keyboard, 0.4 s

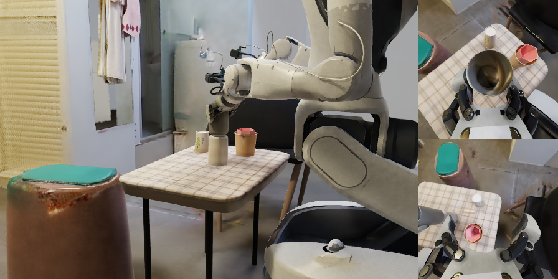R 96 83 1477, -77 60 20, 27 2 96, 126. L 35 168 1256, -28 57 78, 92 -6 38, 77. Camera 343, 0 20 98, 100 -1 0

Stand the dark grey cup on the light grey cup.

L> f5 x3
